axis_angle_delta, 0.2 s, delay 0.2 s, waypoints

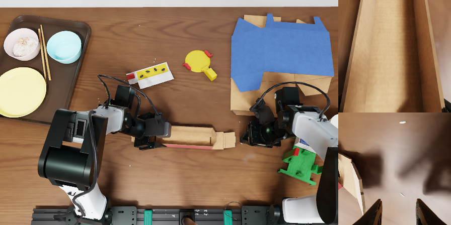R 233 -186 32, 1 43 -90, -2 -90 -43, 30. L 250 74 14, -8 -74 -67, -100 9 2, 61. Camera 18 52 908, 33 1 -94, 0 -100 -1

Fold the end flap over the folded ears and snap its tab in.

right position: 0.5 2.3 1.1; rotation: -0.49 0.40 -0.77 3.3; gripper: 2.9
left position: 0.1 0.0 0.0; rotation: 0.41 0.05 0.91 0.6; gripper: 6.1
